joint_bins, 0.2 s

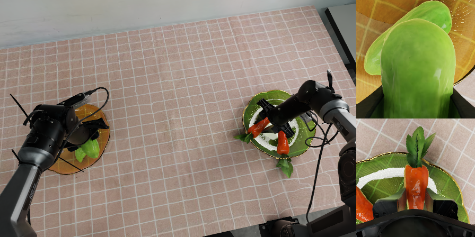R joints -17 111 -67 18 57 33, 329 -332 37, -2 29 -96, 88 46 13, 30. L joints -12 107 -81 3 64 -34, 372 223 106, 7 5 -100, 36 -93 -2, 37. Camera 153 3 767, 33 -8 -94, -20 -98 2

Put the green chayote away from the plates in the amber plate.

128 128 128 128 128 128 0 143 133 125 126 125 150 0
